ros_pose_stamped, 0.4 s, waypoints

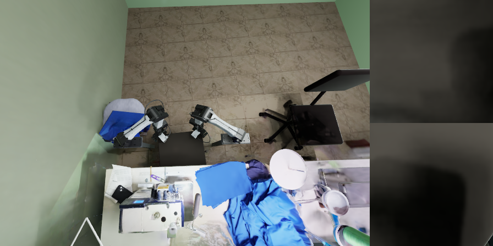R -62 -221 -302, 38 -1 -93, 68 -68 28, 98. L -88 173 -304, 34 5 -94, -65 -71 -27, 98. Camera 90 23 997, -22 0 -98, 4 100 0
right_pose: {position: {x: -0.0618, y: -0.2211, z: -0.3024}, orientation: {x: 0.900, y: 0.391, z: 0.175, w: 0.079}}
right_gripper: {position: 0.0982}
left_pose: {position: {x: -0.0875, y: 0.1733, z: -0.3039}, orientation: {x: -0.912, y: 0.370, z: -0.151, w: 0.089}}
left_gripper: {position: 0.0982}

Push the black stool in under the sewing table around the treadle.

right_pose: {position: {x: -0.0167, y: -0.2223, z: -0.2951}, orientation: {x: 0.900, y: 0.384, z: 0.189, w: 0.078}}
left_pose: {position: {x: -0.0227, y: 0.1620, z: -0.2952}, orientation: {x: -0.906, y: 0.370, z: -0.190, w: 0.084}}
left_gripper: {position: 0.0978}
